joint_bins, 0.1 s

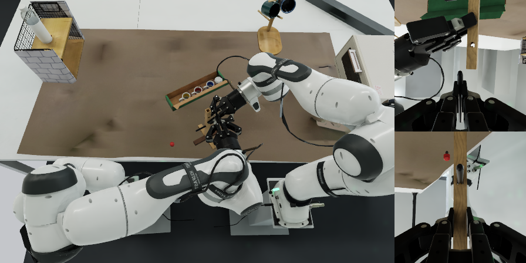R joints 19 -14 8 -148 72 104 48, 244 -23 190, -45 79 -41, -87 -49 1, 19. L joints -9 -31 -82 -124 44 102 63, 189 -49 299, 93 23 -28, -25 97 -5, 7. Camera -203 21 1079, 40 0 -92, 1 -100 0

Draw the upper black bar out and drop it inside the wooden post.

128 128 128 128 128 128 128 1 131 121 126 123 137 130 125 0
